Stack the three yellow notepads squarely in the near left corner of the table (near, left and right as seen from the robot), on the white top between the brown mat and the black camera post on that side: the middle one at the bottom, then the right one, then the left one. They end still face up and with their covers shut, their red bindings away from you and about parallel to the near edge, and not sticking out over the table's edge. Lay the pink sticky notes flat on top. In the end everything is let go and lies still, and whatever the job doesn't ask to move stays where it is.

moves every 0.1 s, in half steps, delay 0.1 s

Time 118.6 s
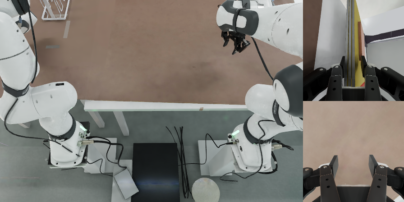C564 R589708416500600500558500418055e591593306 L288721411425535444455411503037e383609382

L514508491503498472500
L520504493503498478500
L528504493501498482500
L532500495502498490500
L536498494
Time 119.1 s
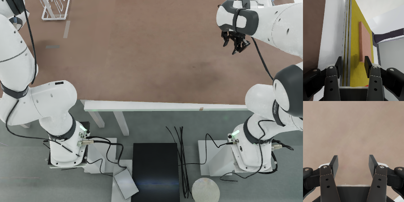C564 R589708416500600500558500418055e591593306 L288722410432547444442419502046e381607379

L538498494
L540496492
L544494490
L546492488
L557484486500496498500
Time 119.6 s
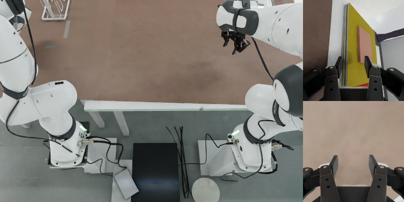C564 R589708416500600500558500418055e591593306 L292723411433549445440420502046e382605377

L565476483500496496500
L577470467
L586464452
L576468449
L579468441
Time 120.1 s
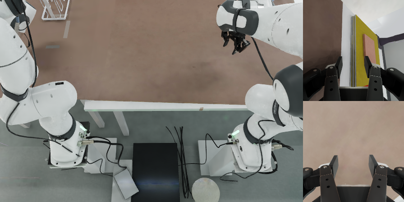C564 R589708416500600500558500418055e591593306 L302720408434551444438422503046e386601373

L581470434
L581472432502496504500
L585470430504496506500
L587468428504496506500
L583468430504496506500
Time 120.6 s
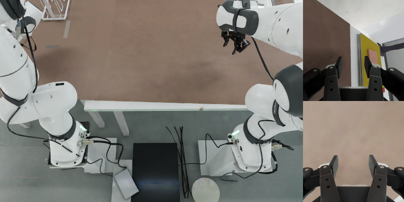C564 R589708416500600500558500418055e591593306 L315717399435551444436423504046e392595363

L581470430506496506500
L575472435506496508500
L568474441506496508500
L560476449504496508500
L546480462504496506500
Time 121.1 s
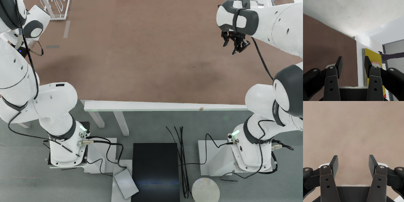C564 R589708416500600500558500418055e591593306 L327713389435551444436423504046e397591351

L539482468504496506500
L535484470504494506500
L533486473504494506500
L531486475504496508500
L529486477504496508500
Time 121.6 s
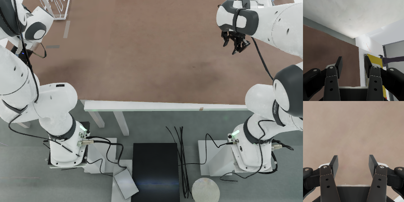C564 R589708416500600500558500418055e591593306 L332711385435551444436423504046e400590345

L529486477506496508500
L529486477506496508500
L527486479506496506500
L523488483504496506500
L519490485504496506500
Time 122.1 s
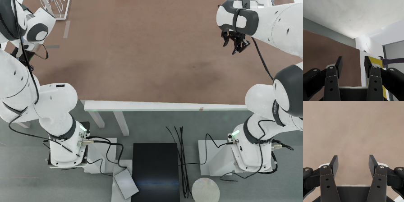C564 R589708416500600500558500418055e591593306 L334711382435551444436423504046e401589342

L515490487504496506500
L514492489504496506500
L514490489504496506500
L514490489504496506500
L512492491504496506500
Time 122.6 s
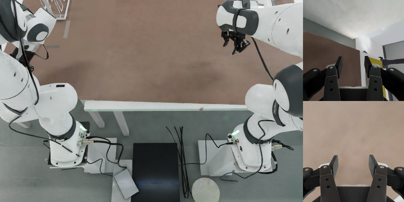C564 R589708416500600500558500418055e591593306 L335710382435551444436423504046e401589341

L508494494504498504500
L504498496
hold
hold
hold
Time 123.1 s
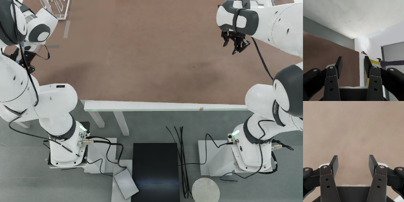C564 R589708416500600500558500418055e591593306 L337709381434551444438421501046e402589339

hold
hold
L500502504
L500502504
hold
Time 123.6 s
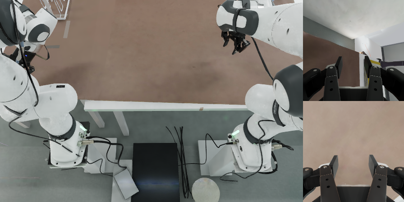C564 R589708416500600500558500418055e591593306 L337709380434551444438421501046e402589338

hold
hold
hold
hold
hold
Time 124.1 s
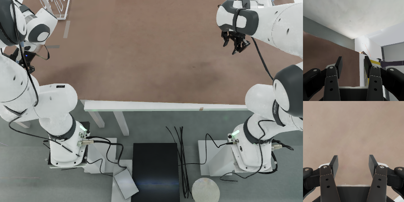C564 R589708416500600500558500418055e591593306 L337709380434551444438421501046e402589338

hold
hold
hold
hold
hold
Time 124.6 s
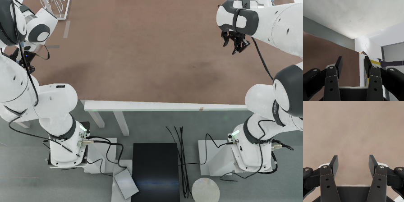C564 R589708416500600500558500418055e591593306 L337709380434551444438421501046e402589338

done
